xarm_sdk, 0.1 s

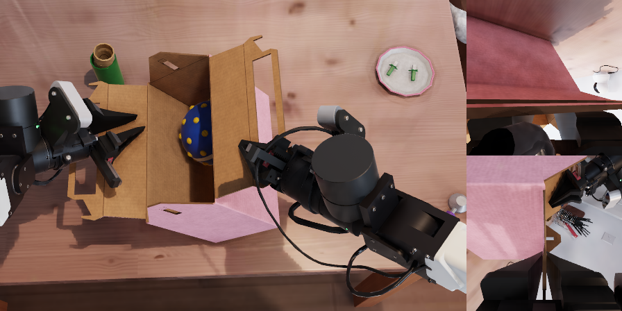R 281 -1 233, 63 64 -44, -1 57 82, 3. L 359 159 153, 46 -76 -47, 85 52 -1, 21. Camera -2 29 885, 39 -2 -92, -4 -100 0
right.set_servo_cartesian([280.8, -1.2, 233.2, 118.2, 21.3, 146.8])
right.set_gripper_position(27)
left.set_servo_cartesian([359.2, 159.4, 152.6, -178.6, 62.2, 122.6])
left.set_gripper_position(207)

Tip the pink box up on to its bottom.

right.set_servo_cartesian([285.8, -37.2, 221.0, 113.1, 17.9, 143.6])
right.set_gripper_position(0)
left.set_servo_cartesian([361.7, 141.7, 163.0, -178.9, 61.8, 123.5])
left.set_gripper_position(198)
